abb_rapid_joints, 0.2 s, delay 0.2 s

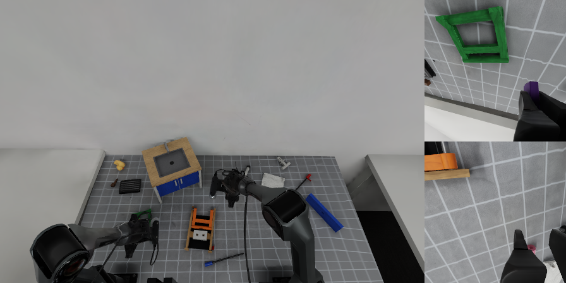R joints 34 117 -70 -20 39 -32, 359 -113 69, 23 -9 -97, 95 -17 24, 34. L joints -39 90 -22 40 46 11, 167 294 79, 14 48 -86, -98 -3 -17, 10. Camera -78 -27 965, 63 1 -78, 1 -100 0
T_ROB_R: MoveAbsJ [34.2,116.6,-70.4,-19.8,38.9,-31.6], vmax, fine, tool0;
T_ROB_R: g_MoveTo 34.3;
T_ROB_L: MoveAbsJ [-38.9,90.1,-21.5,39.9,46.0,10.9], vmax, fine, tool0;
T_ROB_L: g_MoveTo 9.6;

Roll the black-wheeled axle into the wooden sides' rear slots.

T_ROB_R: g_MoveTo 35.3;
T_ROB_L: MoveAbsJ [-42.8,79.9,-24.5,30.3,44.6,15.4], vmax, fine, tool0;
T_ROB_L: g_MoveTo 0.0;
